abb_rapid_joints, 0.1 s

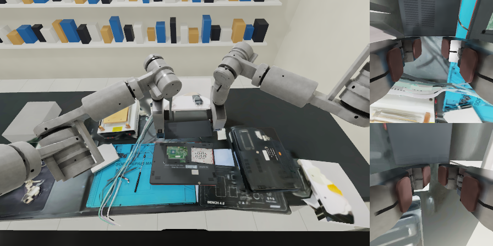R joints -14 90 12 -54 52 83 -41, 663 -156 53, 35 -9 -93, 94 5 35, 26. L joints -141 -105 150 -60 -27 98 27, 620 124 45, 16 6 -98, -99 -4 -17, 49. Torso joints 338. Base. Camera 62 1 786, 64 0 -77, 0 -100 0
T_ROB_R: MoveAbsJ [-14.0,89.7,12.5,-53.9,52.0,83.1,-40.9], vmax, fine, tool0;
T_ROB_R: g_MoveTo 26.0;
T_ROB_L: MoveAbsJ [-140.9,-105.4,150.1,-60.3,-27.0,97.8,26.8], vmax, fine, tool0;
T_ROB_L: g_MoveTo 48.8;
Set_torso [338.0];
Set_base [0.0,0.0,0.0];

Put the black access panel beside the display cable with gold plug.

T_ROB_R: MoveAbsJ [-15.0,90.4,12.4,-51.6,51.2,81.5,-41.9], vmax, fine, tool0;
T_ROB_R: g_MoveTo 25.7;
T_ROB_L: MoveAbsJ [-140.7,-105.7,150.4,-58.1,-26.5,95.8,27.6], vmax, fine, tool0;
T_ROB_L: g_MoveTo 48.3;
